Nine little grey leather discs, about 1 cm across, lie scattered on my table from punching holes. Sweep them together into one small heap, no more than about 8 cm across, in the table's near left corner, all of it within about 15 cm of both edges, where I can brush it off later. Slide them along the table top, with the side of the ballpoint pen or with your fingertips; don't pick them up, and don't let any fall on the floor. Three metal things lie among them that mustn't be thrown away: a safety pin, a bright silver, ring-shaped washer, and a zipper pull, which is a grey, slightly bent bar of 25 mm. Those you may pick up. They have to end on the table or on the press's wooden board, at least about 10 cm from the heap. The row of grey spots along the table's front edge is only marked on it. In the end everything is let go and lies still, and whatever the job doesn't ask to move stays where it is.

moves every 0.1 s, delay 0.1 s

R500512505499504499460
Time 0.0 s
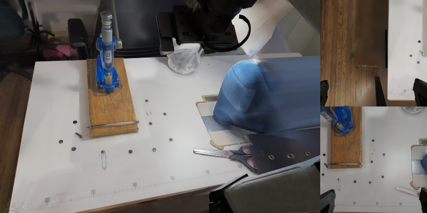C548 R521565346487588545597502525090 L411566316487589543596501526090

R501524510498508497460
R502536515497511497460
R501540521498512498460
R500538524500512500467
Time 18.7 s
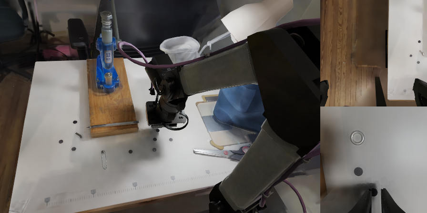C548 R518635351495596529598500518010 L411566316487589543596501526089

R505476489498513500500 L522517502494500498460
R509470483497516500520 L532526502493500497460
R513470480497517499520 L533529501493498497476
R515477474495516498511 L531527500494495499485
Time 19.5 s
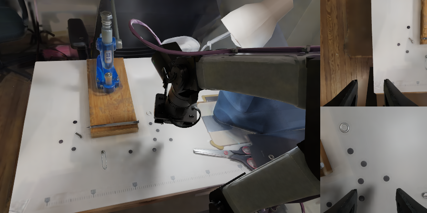C548 R524622343500596527600501495054 L429579318492594532598501522027

R516486482497511498500 L521519501497495499500
R519487482496512498535 L519520501496494499500
R523486482496513499535 L521522503496494500500
R528482479496515499519 L528530503494495500500
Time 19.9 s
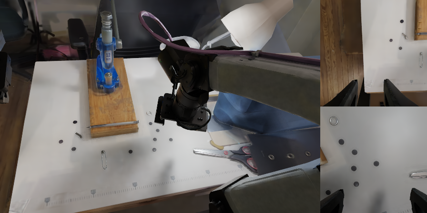C548 R529617337503597524599501484089 L438585319493596529597500522027

R521485484497511499500 L522525501495496500500
R521485483496511499500 L519523502495494500500
R525486482495512499500 L521524503496494500500
R530482480495514499500 L527530503494495500500
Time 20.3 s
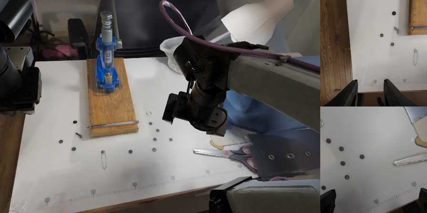C548 R536611333506597523596501473089 L447593320494597524597500523027

R522485483496510500500 L521525501494496500500
R521485483495510500500 L519524501495495500500
R524484482494510500500 L521525501495495500500
R530480480494512501500 L527532500494496500500
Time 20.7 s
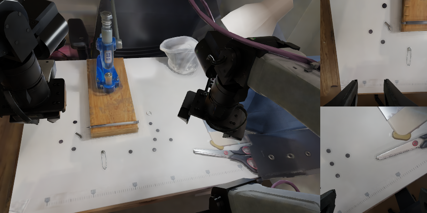C548 R545605329508598521592501460089 L455600321496598519597500523027

R521484484496508501500 L521526499494497500500
R520483483495506501500 L520526500494496500500
R521482483494506501500 L523526500494496499500
R528476483494509502500 L528533500493497499500
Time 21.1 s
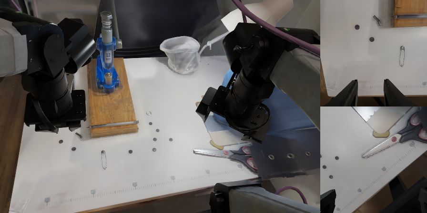C548 R553599325510598518586501449089 L463608322496599514597501524027

R519482486495506502500 L523527498494498499500
R512482488495505502500 L521527497494497499500
R507481489494505503500 L521529497494496499500
R509477491495507503500 L524533497492497499500
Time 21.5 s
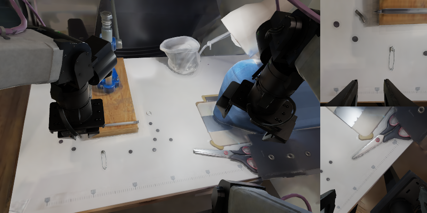C548 R560591322511598516580501441089 L472616323497599511597500524027

R507482493495507502500 L520529496493498499500
R502492493495503502500 L514525496494497499500
R498500494495501502500 L510520497495497499500
R498502496496500502500 L508521496495498500500
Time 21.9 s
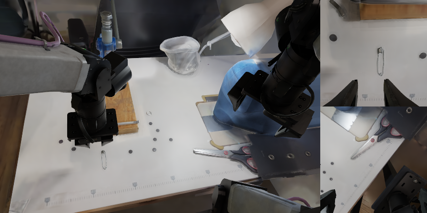C548 R562586321511598514577500436089 L478624323499600506597499524027

R498502499497500502500 L507521494494499501500
R498501500497500502500 L505517494495499501500
R498501501 L504515493495499501500
L503513494495498501500
